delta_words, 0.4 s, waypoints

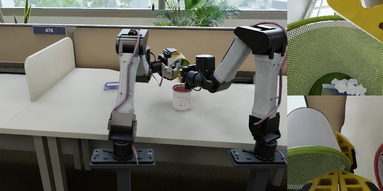R 166 378 1103, -41 15 90, 7 99 -13, 0. L 158 344 1167, 95 -6 32, 3 100 9, 84. Camera 536, 0 40 92, 100 0 0

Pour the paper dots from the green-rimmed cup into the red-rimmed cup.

R up 9 away 6 tipaway 1 tipleft 1 L right 2 up 9 near 11 tipaway 10 cw 3 tipleft 2 close 6
